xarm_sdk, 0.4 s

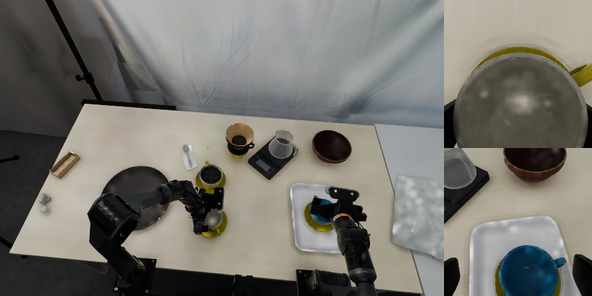R 238 -330 191, 73 -8 -68, -11 -99 0, 99. L 201 73 52, 0 -42 -91, -100 -2 1, 92. Camera -137 15 1023, 56 3 -83, 8 -100 2
right.set_servo_cartesian([237.6, -330.3, 190.9, -180.0, -47.4, -6.4])
right.set_gripper_position(840)
left.set_servo_cartesian([201.4, 73.0, 51.5, 179.5, -25.0, -88.4])
left.set_gripper_position(782)

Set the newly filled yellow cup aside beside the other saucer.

right.set_gripper_position(850)
left.set_servo_cartesian([228.7, 37.5, 89.0, 180.2, -24.9, -85.4])
left.set_gripper_position(690)
